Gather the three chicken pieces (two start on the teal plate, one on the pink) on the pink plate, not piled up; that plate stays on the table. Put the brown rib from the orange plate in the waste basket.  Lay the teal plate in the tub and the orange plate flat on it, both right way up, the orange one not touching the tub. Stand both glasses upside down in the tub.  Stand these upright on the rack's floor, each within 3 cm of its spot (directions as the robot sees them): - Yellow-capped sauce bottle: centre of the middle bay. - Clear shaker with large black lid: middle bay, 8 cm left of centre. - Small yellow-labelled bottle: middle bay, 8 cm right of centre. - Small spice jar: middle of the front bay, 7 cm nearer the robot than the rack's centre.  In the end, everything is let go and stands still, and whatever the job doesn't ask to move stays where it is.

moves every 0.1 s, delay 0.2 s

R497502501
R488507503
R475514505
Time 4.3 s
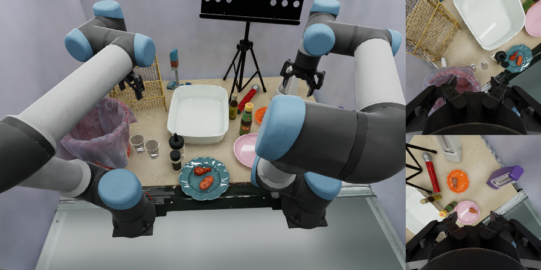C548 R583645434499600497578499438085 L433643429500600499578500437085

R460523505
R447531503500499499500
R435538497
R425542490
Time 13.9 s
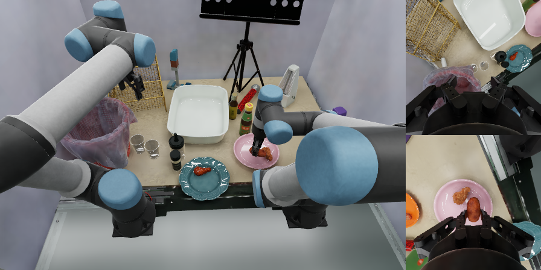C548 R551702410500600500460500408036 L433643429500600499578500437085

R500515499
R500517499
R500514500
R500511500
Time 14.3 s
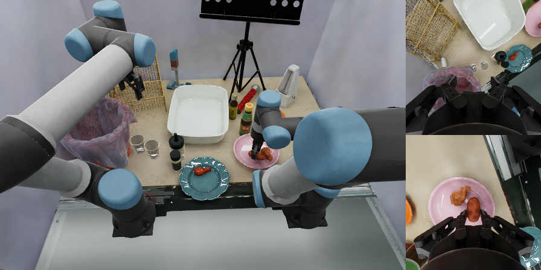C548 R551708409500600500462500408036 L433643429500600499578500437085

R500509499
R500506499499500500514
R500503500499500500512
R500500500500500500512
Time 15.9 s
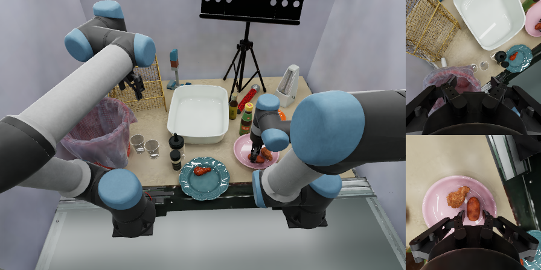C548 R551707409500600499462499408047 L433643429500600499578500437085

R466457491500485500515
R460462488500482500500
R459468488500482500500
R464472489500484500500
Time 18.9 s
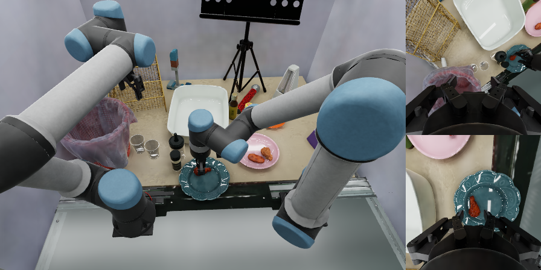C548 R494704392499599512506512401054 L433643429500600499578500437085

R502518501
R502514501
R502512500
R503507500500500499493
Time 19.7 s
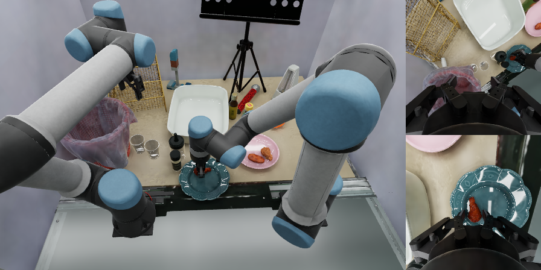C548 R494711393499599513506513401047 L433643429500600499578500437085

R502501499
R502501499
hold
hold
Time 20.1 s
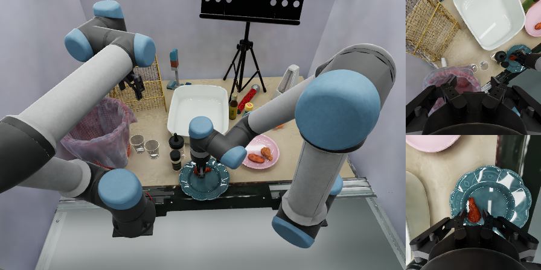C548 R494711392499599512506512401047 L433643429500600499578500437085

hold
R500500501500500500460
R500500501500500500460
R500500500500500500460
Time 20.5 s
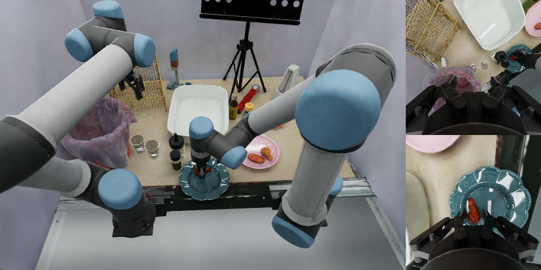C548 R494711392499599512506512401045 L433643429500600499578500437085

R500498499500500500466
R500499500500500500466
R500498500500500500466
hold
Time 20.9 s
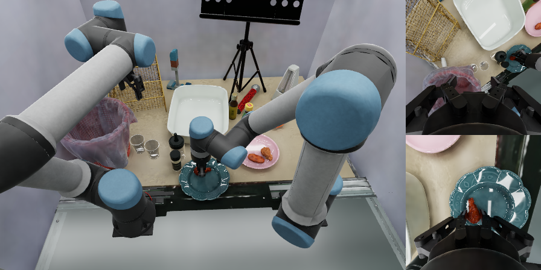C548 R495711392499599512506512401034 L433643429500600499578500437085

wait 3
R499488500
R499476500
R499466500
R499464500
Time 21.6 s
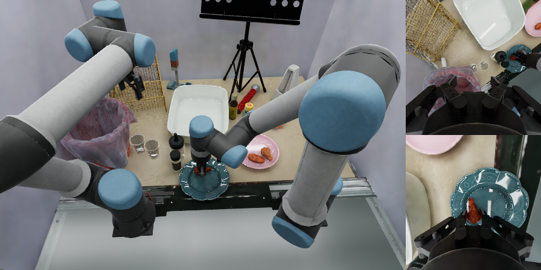C548 R495707392499599512506512401034 L433643429500600499578500437085

R499476501
R499489501
hold
hold
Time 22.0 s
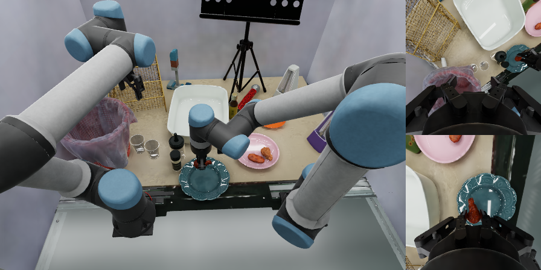C548 R495698392499599512506512401034 L433643429500600499578500437085

R503500504499502500490
R514499516499506500490
R530498530498513500490
R546497542497519500490
R559498546496524500490
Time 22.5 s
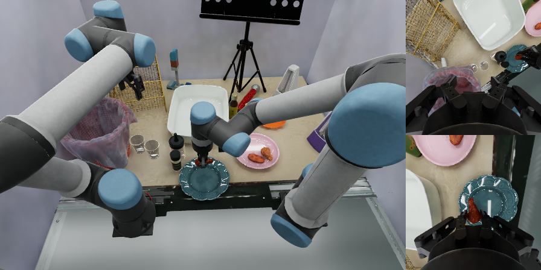C548 R499698397500599511499511401034 L433643429500600499578500437085

R568498546495526500490
R573499540495528501490
R573500532495528502490
R569501522496526502490
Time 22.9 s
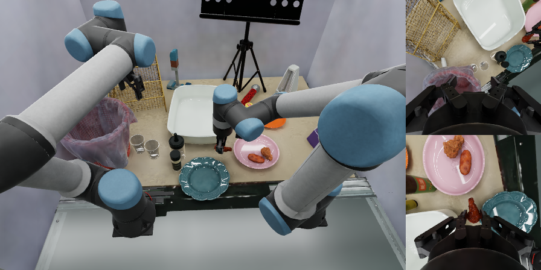C548 R522697414502600505468506406034 L433643429500600499578500437085

R559502514496522502490
R545502508497517501490
R528502503498511501490
R512501500499505500490
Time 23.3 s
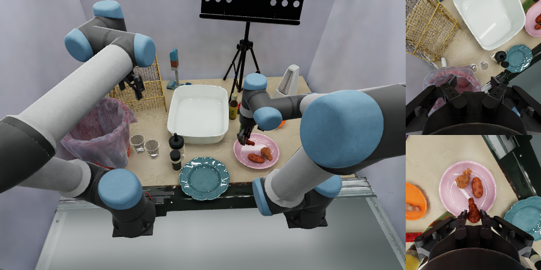C548 R545697421500600501441501419034 L433643429500600499578500437085

R503501498
R500502498
R501502499
R501502499
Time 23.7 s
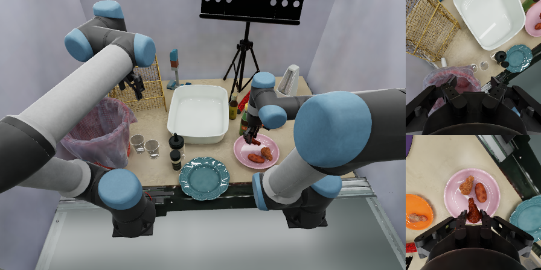C548 R547697421500600500438500422034 L433643429500600499578500437085

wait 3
R500506499
R500512499
R500516500
R500517500
R500517500
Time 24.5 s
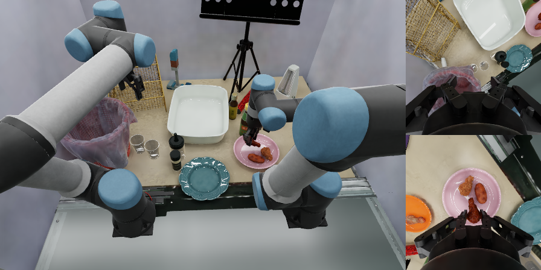C548 R548700421500600500438500422034 L433643429500600499578500437085

R500517499
R499516500
R499516500
R500510500
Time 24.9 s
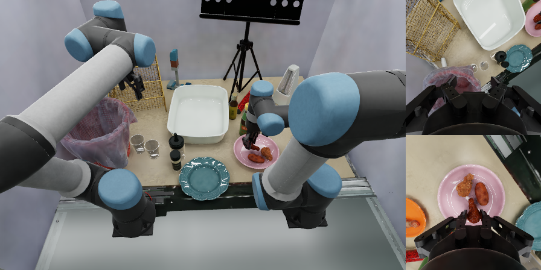C548 R548707421500600500438500422034 L433643429500600499578500437085

R500508500
R500506500
R500506500500500500514
R500502500500500500512
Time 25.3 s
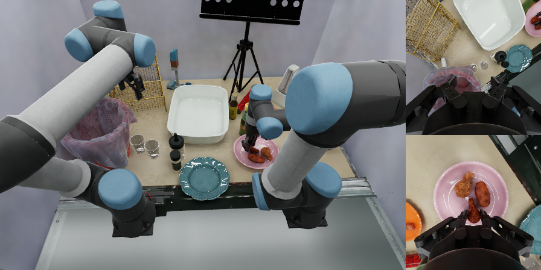C548 R548710421500600500438500422034 L433643429500600499578500437085

R500500500500500500512
R500500500500500500506
hold
hold
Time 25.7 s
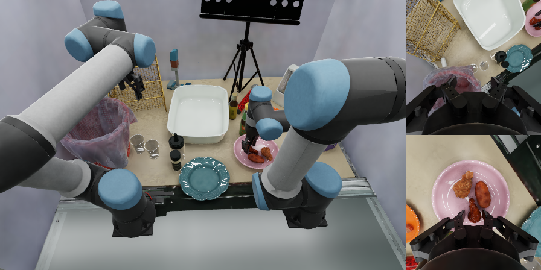C548 R548711421500600499438500422046 L433643429500600499578500437085

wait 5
R500483500
R499467500
R491452490506497498476
R483451480510494496476
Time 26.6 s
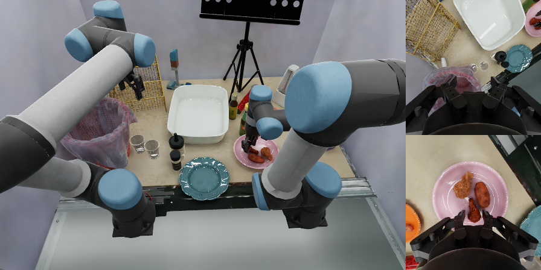C548 R548706421500600499438500422046 L433643429500600499578500437085

R474453468515490494478
R471458463516489493493
R468460460518488493500
R468461460518489493500
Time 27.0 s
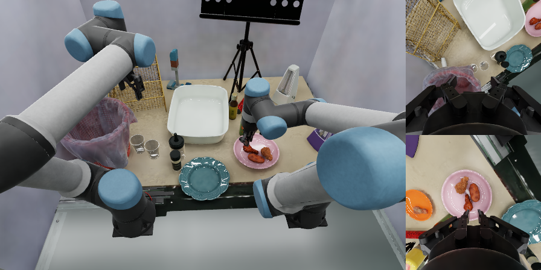C548 R540689411506599515447516417022 L433643429500600499578500437085

R471463464516490493500
R473466467515491494500
R484479481509494496500
R493491492504497499500
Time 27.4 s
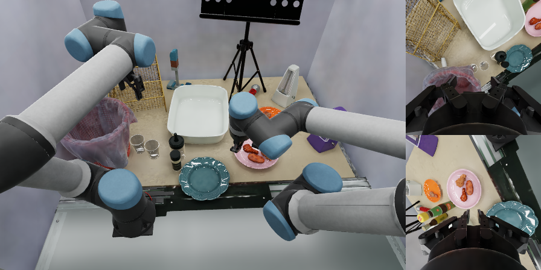C548 R529676397512592537460538417022 L433643429500600499578500437085

hold
hold
hold
hold
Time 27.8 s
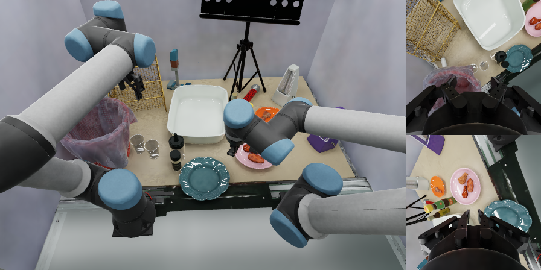C548 R527674395511591540463541417022 L433643429500600499578500437085

R497501499
R490504495500500498500
R479510488501499495500
R469516480503497493500
R461522471506495491500
R455526463509494491500
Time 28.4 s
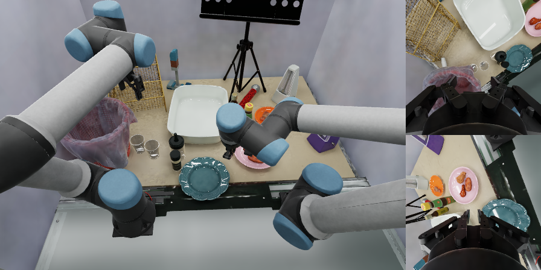C548 R521677391516590541466544417022 L433643429500600499578500437085

R452531454512493492500
R453535446514491495500
R458537440515490497500
R465537439515489498500
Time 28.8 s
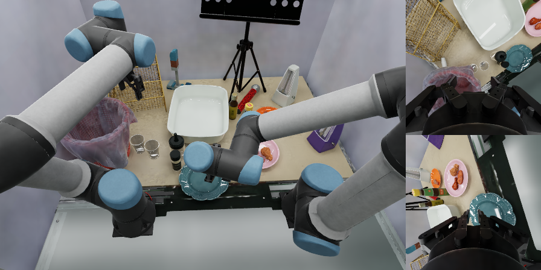C548 R505688376521581555479558422022 L433643429500600499578500437085

R474534444513490500500
R482527454511491501500
R490517470507494502500
R495508486503497501500
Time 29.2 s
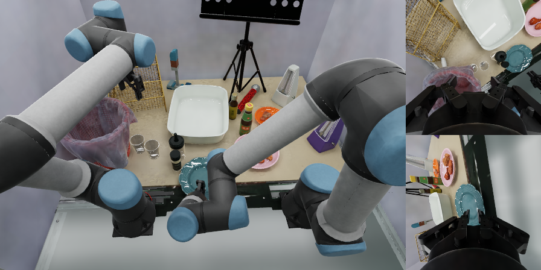C548 R494701355513570570489571431022 L433643429500600499578500437085

R498502497
hold
hold
hold
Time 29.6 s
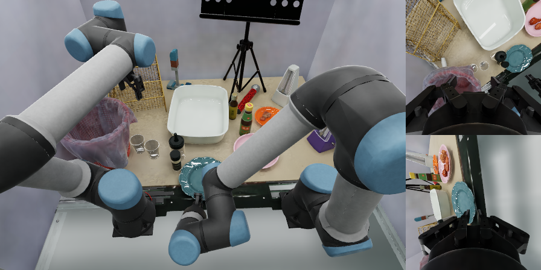C548 R493702352511568572490573432022 L433643429500600499578500437085

L506504500
L522514499498502501500
L544529497496504502500
L562541491495506503500
L570548482495506504500
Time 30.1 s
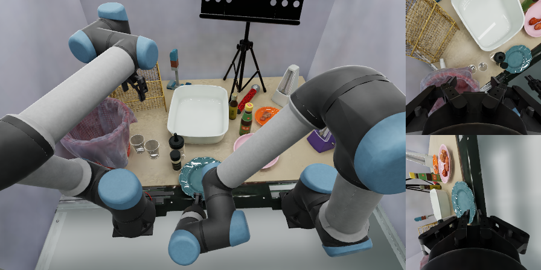C548 R493702352511568572490573432022 L440647429499600497576499435085

L569549474495507504500
L560546470496506505500
L546538471497505505500
L528525479498503504500
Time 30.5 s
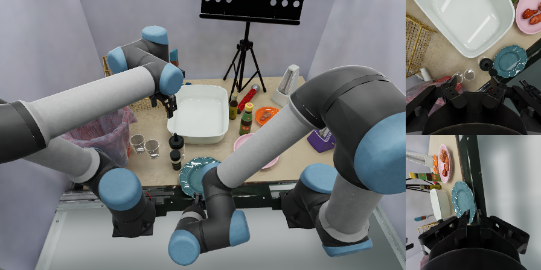C548 R493702352511568572490573432022 L464664421493599492571499429085

L512512490
L503504497
hold
hold
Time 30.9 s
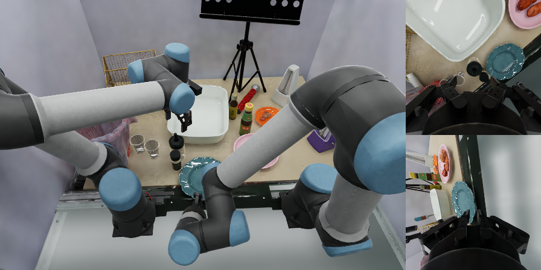C548 R493702352511568572490573432022 L471670416490599490569500427085

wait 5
L500506499500500500460
L499512499500500500460
L498516498500500500460
L498516498500500500470
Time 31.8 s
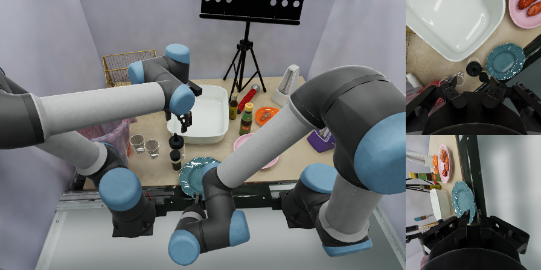C548 R493702352511568572490573432022 L471673415490599490569500427069

L498516498500500500486
L499516498500500500494
L499516498
L499512498
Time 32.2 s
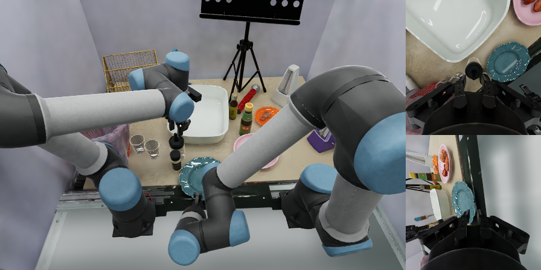C548 R493702352511568572490573432022 L471678415490599490569500427039

L499509499
L499507499
L500505499500500500482
L500502499500500500482
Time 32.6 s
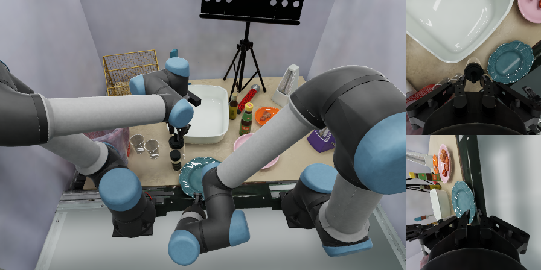C548 R493702352511568572490573432022 L470682414490599490569500427039

L500500500500500500483
hold
hold
hold
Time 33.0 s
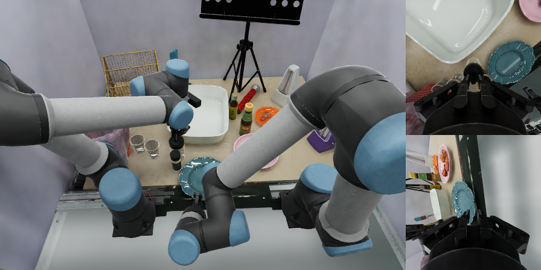C548 R493702352511568572490573432022 L470683414490599490569500427021

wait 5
L500499500500500500479
L500498500500500500479
L500496500500500500480
L500495500500500500485
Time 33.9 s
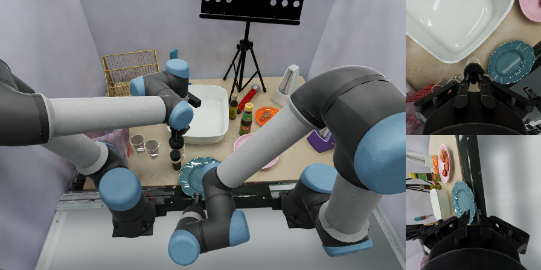C548 R493702352511568572490573432022 L470683414489599490569500427015

L501484502500499499485
L501474505500499499485
L501460505501494499490
L501454504501489500490
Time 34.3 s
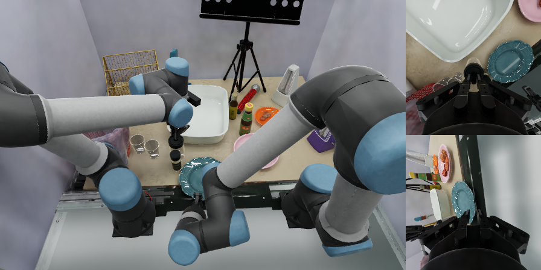C548 R493702352511568572490573432022 L470678414490599490569500428015

L501454502501486500490
L501459501500487500490
L501476500500493499490
L501489501500497499490
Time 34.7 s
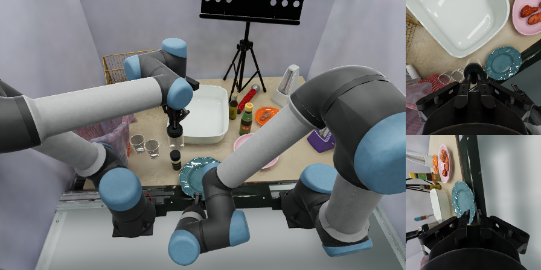C548 R493702352511568572490573432022 L470663415491599489579500439015

hold
hold
hold
hold
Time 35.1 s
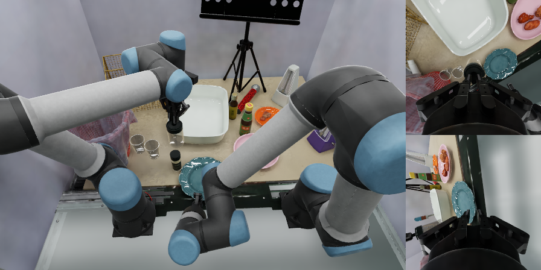C548 R493702352511568572490573432022 L470660415492599489581500441015

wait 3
L500497504500498500490
L499489516500495500490
L495480534500490500490
L489471554500485500490
L480467570500481501490
L468465584500477501490
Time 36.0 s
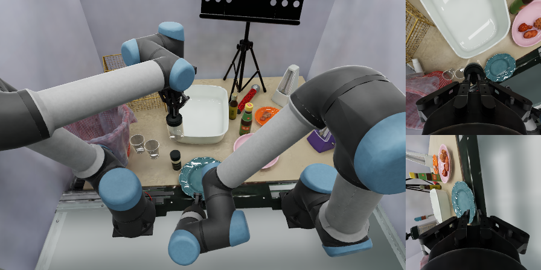C548 R493702352511568572490573432022 L469654426494599488587500450015

L452467592500475500490
L435471596500474500490
L418477594500474500490
L405484586499474500490
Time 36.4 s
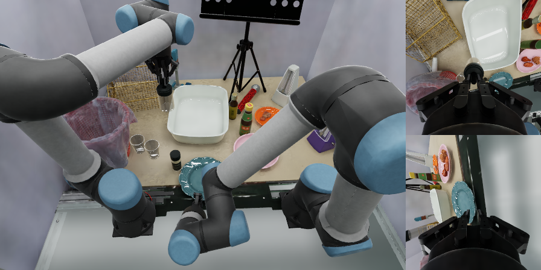C548 R493702352511568572490573432022 L453641459498599487598500479015

L397491574499476500490
L398496559499478500490
L407500543500482501490
L425503528500486500490
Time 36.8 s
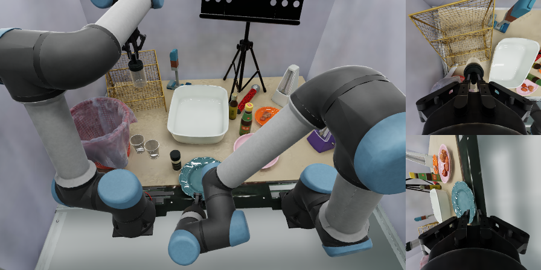C548 R493702352511568572490573432022 L417636488502599486599500511015

L452504515499492500490
L478503506499497500490
L495502501
L500502500
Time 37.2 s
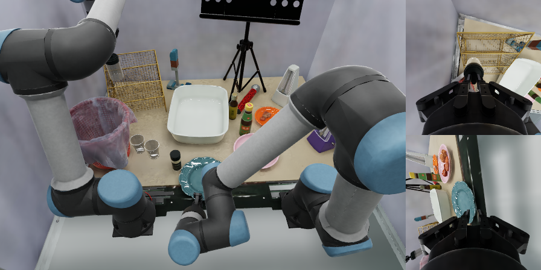C548 R493702352511568572490573432022 L397636495503599487597500524015

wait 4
L499504505
L498506509
L499511508
L499514504
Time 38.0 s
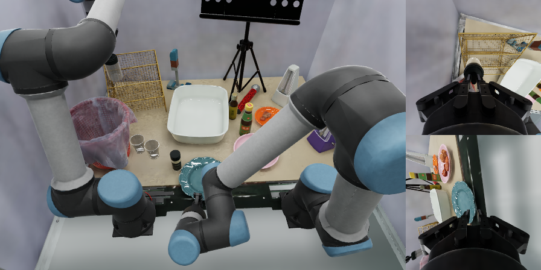C548 R493702352511568572490573432022 L396637496503599486597500523015

L499516501
L499516500
L500516500
L500516500
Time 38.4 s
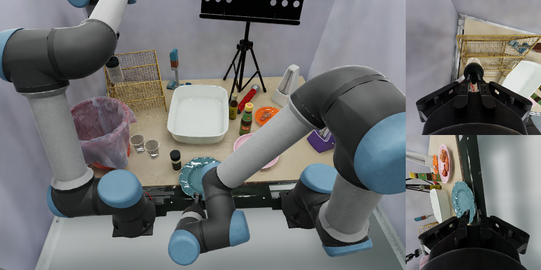C548 R493702352511568572490573432022 L396643497503599486597500523015

L499516500
L499511500
L499511500
L500513500
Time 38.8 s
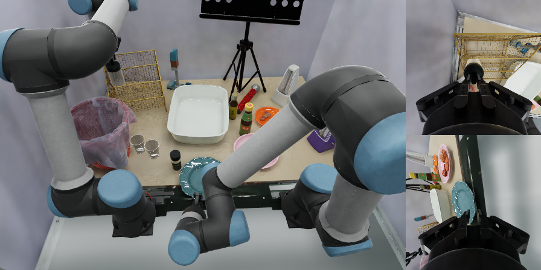C548 R493702352511568572490573432022 L396648497503599486597500523015

L500517500
L499517500
L499517500
L500517500
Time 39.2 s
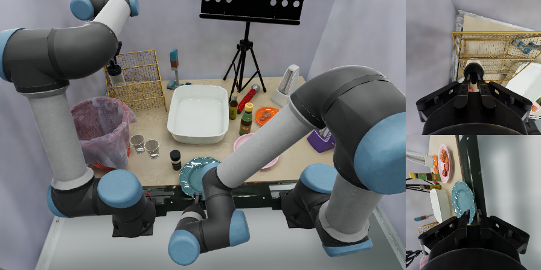C548 R493702352511568572490573432022 L396653497503599487597500523015

L500517500
L500512500
L499512500
L499513500
